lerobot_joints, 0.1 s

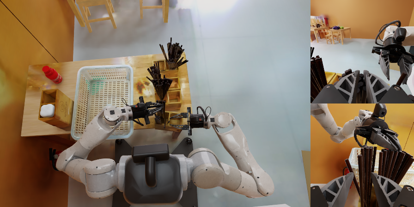R joints -131 -34 116 -127 45 -6 66, 239 -122 249, 10 98 -18, 99 -8 14, 34. L joints 69 -42 -59 -131 -47 34 -30, 315 -61 296, 17 -95 -24, -98 -17 0, 8. Camera 6 -20 1210, 34 -2 -94, -9 -100 -1
{"right_j1.pos": -130.9, "right_j2.pos": -33.6, "right_j3.pos": 115.6, "right_j4.pos": -126.5, "right_j5.pos": 45.0, "right_j6.pos": -6.2, "right_j7.pos": 65.5, "right_grip.pos": 41, "left_j1.pos": 69.3, "left_j2.pos": -42.5, "left_j3.pos": -58.7, "left_j4.pos": -131.1, "left_j5.pos": -47.3, "left_j6.pos": 34.1, "left_j7.pos": -29.5, "left_grip.pos": 9}

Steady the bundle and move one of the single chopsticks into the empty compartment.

{"right_j1.pos": -129.5, "right_j2.pos": -32.8, "right_j3.pos": 112.5, "right_j4.pos": -128.0, "right_j5.pos": 43.8, "right_j6.pos": -5.8, "right_j7.pos": 62.5, "right_grip.pos": 40, "left_j1.pos": 69.3, "left_j2.pos": -42.3, "left_j3.pos": -58.5, "left_j4.pos": -131.1, "left_j5.pos": -47.3, "left_j6.pos": 34.6, "left_j7.pos": -29.5, "left_grip.pos": 9}
